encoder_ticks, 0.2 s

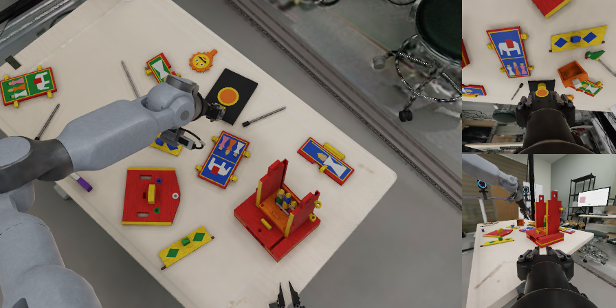R joints -59 64 -23 85 17 13 -12, 378 114 43, 55 81 -21, 83 -56 -1, 20. L joints 38 -26 8 -74 90 -35 22, 555 555 67, 51 17 -84, -32 95 0, 47. Camera 106 -6 1335, 28 31 -91, 74 -67 0
1372,2776,1784,3012,2238,2193,1916,20,2484,1748,2138,1206,3076,1653,2300,47

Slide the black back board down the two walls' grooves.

1372,2776,1784,3012,2238,2193,1916,19,2465,1740,2168,1228,3076,1660,2292,48
